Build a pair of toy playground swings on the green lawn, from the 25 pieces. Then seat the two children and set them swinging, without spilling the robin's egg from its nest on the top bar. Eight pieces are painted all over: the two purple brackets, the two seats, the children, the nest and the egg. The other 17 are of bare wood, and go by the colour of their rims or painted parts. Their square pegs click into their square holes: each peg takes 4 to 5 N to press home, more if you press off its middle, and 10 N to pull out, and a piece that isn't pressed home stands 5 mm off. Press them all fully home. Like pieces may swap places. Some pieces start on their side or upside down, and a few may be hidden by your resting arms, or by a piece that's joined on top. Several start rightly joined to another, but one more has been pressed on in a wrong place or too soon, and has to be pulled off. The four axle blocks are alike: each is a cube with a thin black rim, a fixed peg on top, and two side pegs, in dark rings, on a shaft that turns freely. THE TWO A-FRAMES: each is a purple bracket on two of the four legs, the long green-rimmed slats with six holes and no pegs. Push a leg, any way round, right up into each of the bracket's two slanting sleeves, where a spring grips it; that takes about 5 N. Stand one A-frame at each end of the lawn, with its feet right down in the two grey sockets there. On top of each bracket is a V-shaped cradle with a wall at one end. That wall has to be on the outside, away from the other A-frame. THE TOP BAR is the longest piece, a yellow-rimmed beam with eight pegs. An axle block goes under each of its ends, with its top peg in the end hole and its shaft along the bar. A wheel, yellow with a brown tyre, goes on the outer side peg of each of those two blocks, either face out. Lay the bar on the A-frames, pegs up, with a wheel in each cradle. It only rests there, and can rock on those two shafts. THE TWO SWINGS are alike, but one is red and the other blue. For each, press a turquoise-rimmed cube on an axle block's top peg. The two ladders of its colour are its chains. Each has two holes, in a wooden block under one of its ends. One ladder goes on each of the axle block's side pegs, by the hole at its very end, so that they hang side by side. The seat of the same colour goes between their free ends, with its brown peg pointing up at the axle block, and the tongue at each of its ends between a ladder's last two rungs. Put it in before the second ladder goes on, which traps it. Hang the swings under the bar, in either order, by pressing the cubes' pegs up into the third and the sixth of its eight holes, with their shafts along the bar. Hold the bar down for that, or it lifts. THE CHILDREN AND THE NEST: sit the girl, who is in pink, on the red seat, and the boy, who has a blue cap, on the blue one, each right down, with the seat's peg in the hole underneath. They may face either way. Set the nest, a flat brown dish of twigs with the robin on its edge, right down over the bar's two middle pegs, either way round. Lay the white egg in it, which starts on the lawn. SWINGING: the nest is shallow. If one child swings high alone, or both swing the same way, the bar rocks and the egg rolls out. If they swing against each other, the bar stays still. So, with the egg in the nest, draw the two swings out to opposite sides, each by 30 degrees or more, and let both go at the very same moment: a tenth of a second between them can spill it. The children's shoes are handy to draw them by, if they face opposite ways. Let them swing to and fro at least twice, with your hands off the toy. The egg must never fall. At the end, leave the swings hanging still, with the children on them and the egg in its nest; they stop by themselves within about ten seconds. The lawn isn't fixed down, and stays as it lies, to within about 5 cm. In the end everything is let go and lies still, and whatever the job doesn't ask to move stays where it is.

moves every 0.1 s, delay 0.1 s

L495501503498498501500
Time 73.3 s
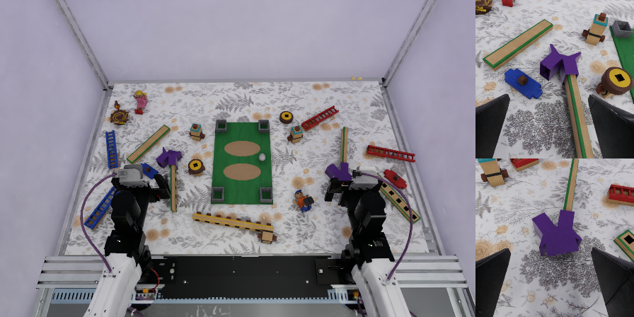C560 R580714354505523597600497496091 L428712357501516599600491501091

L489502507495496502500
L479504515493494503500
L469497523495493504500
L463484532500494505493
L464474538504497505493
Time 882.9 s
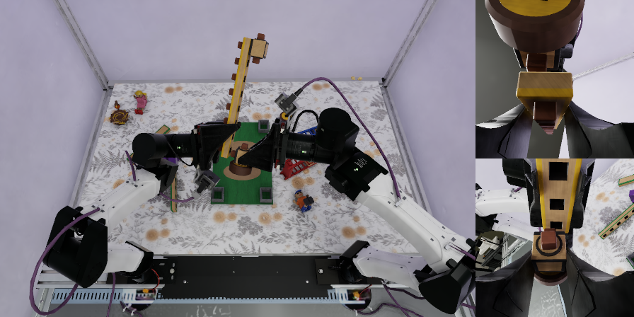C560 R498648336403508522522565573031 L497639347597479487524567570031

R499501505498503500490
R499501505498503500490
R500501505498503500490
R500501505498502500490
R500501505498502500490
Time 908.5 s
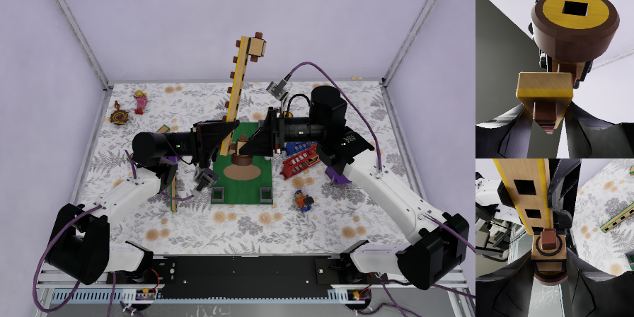C560 R498651344401511506512569572032 L496639349597479489523567570031

R502496489
R503495490501499501490
R502494487
R500494486501498502490
R500494487
R500495488
R500496489 L500501503
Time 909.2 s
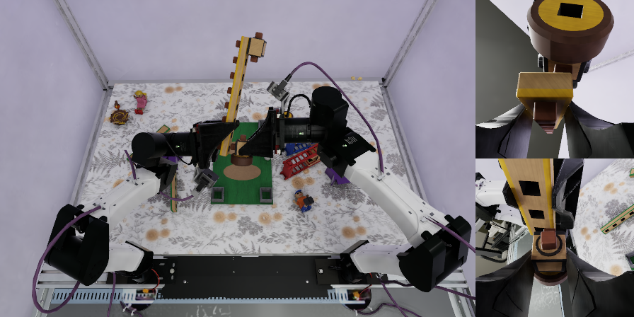C560 R498650343401511506512568573032 L496639349597479488523567571031

R500496489 L500502503
R500496489 L500502503
R500496489 L500502503
R500497489 L500502503
R500497489 L500502503
R500497489 L500502503
R500497489 L501502503
R500497489 L501502503
R500497489 L501502503
R500497489 L501502503
R500497489 L501502503
R500497490 L501502503
R500497489 L501502503
R500497489 L501502503
R500497489 L501502503
R500497490 L501502503
R500497489 L501502503
R500497489 L500502503
R500497489 L501502503
R500497489 L501502503
R500497489 L500502503
R500497489 L500502503
R500497489 L501502503
R505496489501499501490 L501502503
R509495488 L501502503
R511495487502500501490 L501502503
R510497488 L500501502
R509501490
R508507493 L498497499
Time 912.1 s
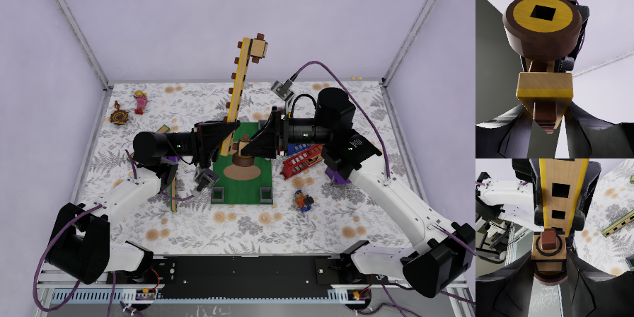C560 R499646340401508507511564576032 L496640349597479489523568569031

R504509493497499498490 L498497499
R502510492497499498490 L498497499
R501510492497499498490 L498497499
R500509493496499498490 L498497499
R500509494496499498490 L498497499
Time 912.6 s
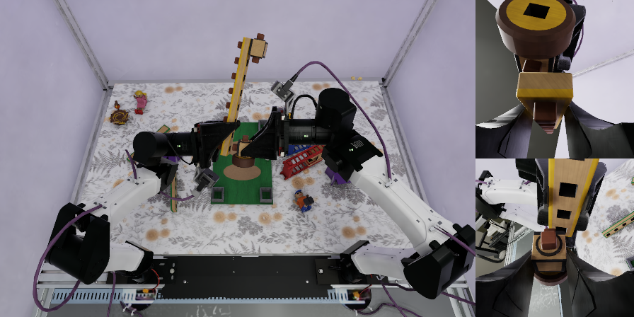C560 R499646339400508506510564576032 L496640349597479489523568569031

R500509496496500498490 L499497499
R501509497496500498490 L499497499
R502509498496500498490 L499497499
R502509498496500498490 L499497499
R502509498496500498490 L499497499
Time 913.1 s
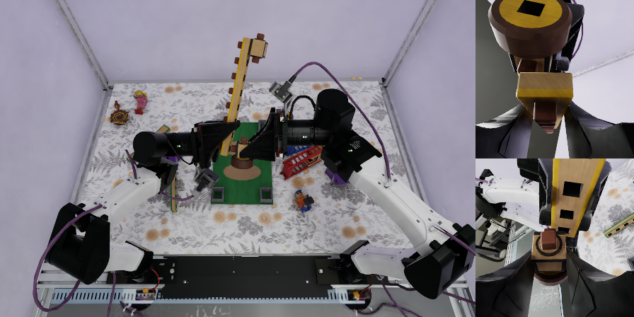C560 R498646339400508506509564576032 L496640349597479489523568569031

R502509498496500498490 L499497499
R502509498496500498490 L499497499
R502509498496500498490 L499497499
R502509498496500498490 L499497499
R502509498496500498490 L499497499
R502508498497500498490 L499497499
R502507498497500499490 L499497499
R502503498 L499497499
R502501499 L499497499
R502499499 L499497499
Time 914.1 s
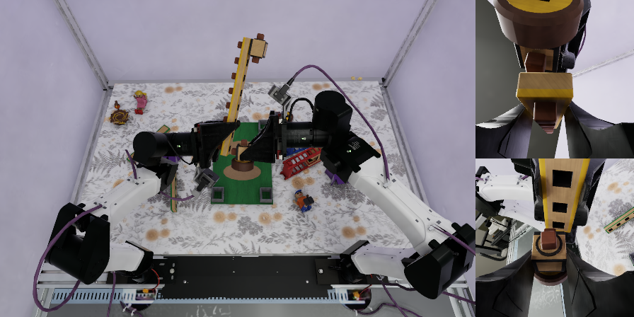C560 R499648339401510505511566574032 L496640349597479489523568570031

R502498499 L499498499
R502499499 L499498499
R502498499
R501498499
R502498499
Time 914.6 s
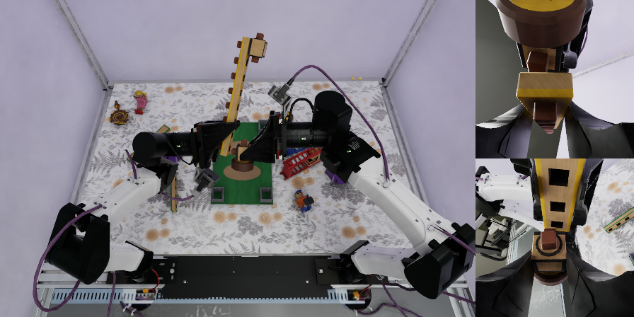C560 R499649339401510505511566574032 L496640349597479488523567570031

R502498499
R502498499
R502498499
R502498499
R501498499
R501498499
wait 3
R499501502
R499503504499500502490
R498503505
R497501504
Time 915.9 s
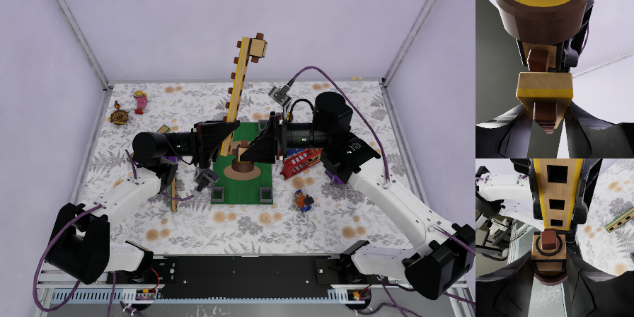C560 R499650338401510505511568573032 L496639349597479488523567570031

R496497504
R494497504
R493498504
R493499506
R492499506
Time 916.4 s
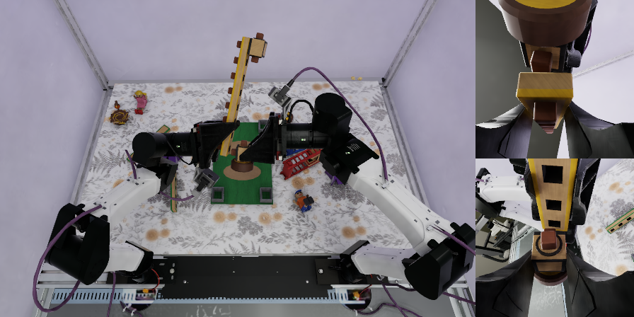C560 R498649339401509505510568573032 L496639349597479488523567570031

R493498505
R493497504
R494496504
R494495504
R495496504
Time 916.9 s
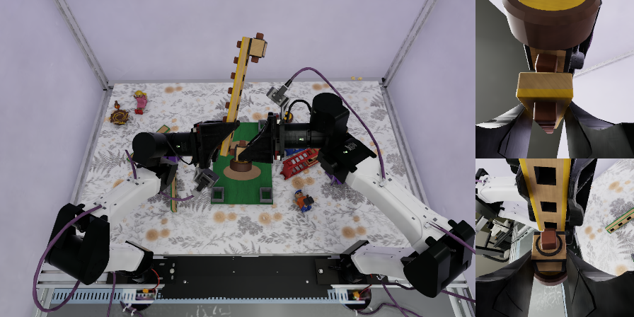C560 R498650339401509505510568572032 L496639349597479488523567570031

R495496503
R495495503
R495495503
R495495503
R495495503
R495495503
R496495503
R497494503
R498495502
R498495502
